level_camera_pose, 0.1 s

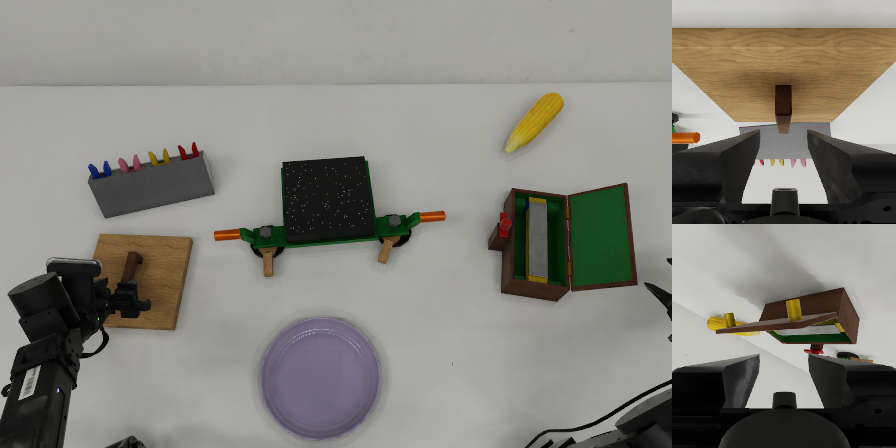R 470 717 288, -37 63 68, -71 28 -65, 45. L -389 814 321, 4 68 73, -100 0 5, 45. Camera 885, -2 88 47, 100 2 0
R617679322463563568429528435045 L403704330504568573400500505045

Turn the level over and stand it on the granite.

R612679329476574562415516449046 L403704330504568573400500505046
